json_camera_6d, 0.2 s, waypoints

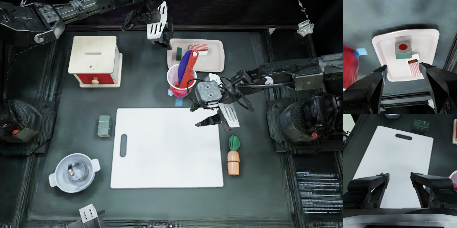R 70 8 638, -66 42 62, -27 -90 33, 38. L -5 -262 814, 31 38 87, 11 -93 36, 49. Camera 766, 1 -36 -93
{"right": {"position": [0.070, 0.008, 0.638], "rotation": [-0.703, -0.045, -0.710, -0.273, -0.905, 0.327], "gripper": 0.038}, "left": {"position": [-0.005, -0.262, 0.814], "rotation": [-0.945, 0.014, 0.326, 0.111, -0.926, 0.360], "gripper": 0.049}}

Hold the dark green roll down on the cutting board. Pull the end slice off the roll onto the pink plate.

{"done": true}
